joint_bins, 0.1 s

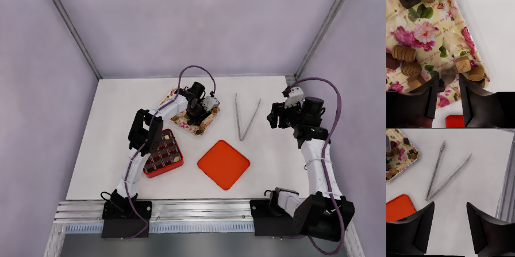R joints -13 63 52 -23 -23 -14, 331 -314 219, 83 23 -51, 26 -97 0, 61. L joints -33 137 113 -46 12 29, 427 8 30, 17 -37 -91, -90 -43 1, 38. Camera -158 17 966, 50 1 -87, -1 -100 -2

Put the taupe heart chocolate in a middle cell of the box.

128 128 128 128 128 128 159 128 128 129 128 128 128 103
